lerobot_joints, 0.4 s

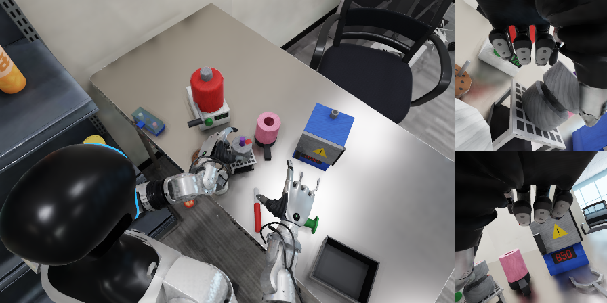R joints 20 -46 -9 -32 -16 7 -16, 262 -228 138, 57 65 -51, -82 41 -39, 83, tips -3 -51 139, -6 -163 131, 15 -88 86, 26 -92 78, 38 -100 70. L joints -58 -3 -44 8 -8 67 52, 351 -110 97, 42 -77 -48, 88 48 -1, 72, tips -4 60 131, -5 157 129, 11 95 81, 26 99 78, 41 102 69. Camera 1 -184 781, 43 13 -89, 28 -96 0
{"right_j1.pos": 20.0, "right_j2.pos": -46.2, "right_j3.pos": -8.8, "right_j4.pos": -31.8, "right_j5.pos": -16.3, "right_j6.pos": 6.9, "right_j7.pos": -15.9, "right_grip.pos": 93, "right_thumb_x.pos": -3.3, "right_thumb_y.pos": -50.6, "right_thumb_z.pos": 138.5, "right_index_x.pos": -6.5, "right_index_y.pos": -163.0, "right_index_z.pos": 130.6, "right_middle_x.pos": 14.9, "right_middle_y.pos": -87.8, "right_middle_z.pos": 85.6, "right_ring_x.pos": 26.3, "right_ring_y.pos": -92.4, "right_ring_z.pos": 77.9, "right_little_x.pos": 38.0, "right_little_y.pos": -100.1, "right_little_z.pos": 69.8, "left_j1.pos": -58.4, "left_j2.pos": -3.2, "left_j3.pos": -43.9, "left_j4.pos": 8.0, "left_j5.pos": -8.3, "left_j6.pos": 66.5, "left_j7.pos": 52.3, "left_grip.pos": 79, "left_thumb_x.pos": -4.1, "left_thumb_y.pos": 60.3, "left_thumb_z.pos": 131.4, "left_index_x.pos": -4.8, "left_index_y.pos": 157.1, "left_index_z.pos": 129.2, "left_middle_x.pos": 11.1, "left_middle_y.pos": 95.0, "left_middle_z.pos": 81.1, "left_ring_x.pos": 26.1, "left_ring_y.pos": 99.1, "left_ring_z.pos": 77.7, "left_little_x.pos": 40.5, "left_little_y.pos": 102.4, "left_little_z.pos": 68.6}

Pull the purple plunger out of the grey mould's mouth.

{"right_j1.pos": 20.0, "right_j2.pos": -46.2, "right_j3.pos": -8.8, "right_j4.pos": -31.8, "right_j5.pos": -16.3, "right_j6.pos": 6.9, "right_j7.pos": -15.9, "right_grip.pos": 96, "right_thumb_x.pos": -3.1, "right_thumb_y.pos": -51.0, "right_thumb_z.pos": 138.7, "right_index_x.pos": -6.2, "right_index_y.pos": -162.6, "right_index_z.pos": 130.8, "right_middle_x.pos": 14.9, "right_middle_y.pos": -87.8, "right_middle_z.pos": 85.6, "right_ring_x.pos": 26.3, "right_ring_y.pos": -92.4, "right_ring_z.pos": 77.9, "right_little_x.pos": 38.0, "right_little_y.pos": -100.1, "right_little_z.pos": 69.7, "left_j1.pos": -58.3, "left_j2.pos": -3.3, "left_j3.pos": -44.0, "left_j4.pos": 8.2, "left_j5.pos": -8.2, "left_j6.pos": 66.4, "left_j7.pos": 52.3, "left_grip.pos": 41, "left_thumb_x.pos": -0.7, "left_thumb_y.pos": 68.6, "left_thumb_z.pos": 132.2, "left_index_x.pos": 0.1, "left_index_y.pos": 145.4, "left_index_z.pos": 131.8, "left_middle_x.pos": 11.1, "left_middle_y.pos": 95.0, "left_middle_z.pos": 81.1, "left_ring_x.pos": 26.1, "left_ring_y.pos": 99.1, "left_ring_z.pos": 77.7, "left_little_x.pos": 40.5, "left_little_y.pos": 102.4, "left_little_z.pos": 68.6}
